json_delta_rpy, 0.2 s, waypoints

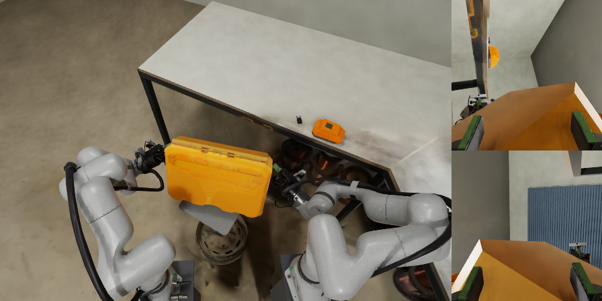R 447 -200 1014, 68 65 34, 21 28 -94, 90. L 584 249 1010, 19 -92 34, -2 34 94, 91. Camera -178 22 2120, 55 -2 -83, -5 -100 -2

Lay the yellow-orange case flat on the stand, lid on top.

{"right": {"position": {"x": 15.6, "y": 4.5, "z": -7.6}, "rotation": {"roll": 0.9, "pitch": 4.4, "yaw": 0.1}, "grip": 0.99}, "left": {"position": {"x": 13.0, "y": -17.6, "z": -1.2}, "rotation": {"roll": 1.4, "pitch": 3.8, "yaw": -0.2}}}
